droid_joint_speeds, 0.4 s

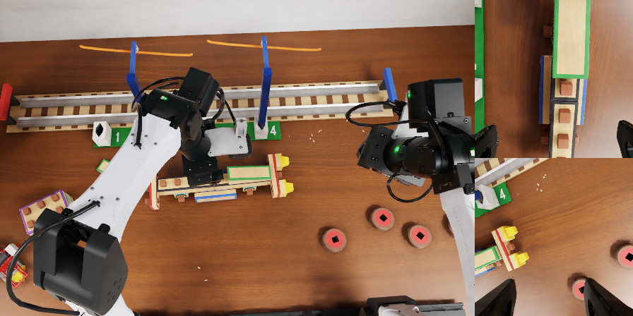R joints 2 74 83 -75 -5 25, 281 -227 258, 39 11 -92, -34 -91 -25, 48. L joints -25 106 90 -67 11 57, 326 65 143, 3 -24 -97, -99 -13 0, 82. Camera 29 22 899, 37 -1 -93, -4 -100 0

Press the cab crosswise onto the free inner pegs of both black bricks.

[0.00, 0.00, 0.00, 0.00, 0.00, 0.00, 0.48, 0.34, -0.04, -0.05, -0.03, -0.09, 0.22, 0.11]
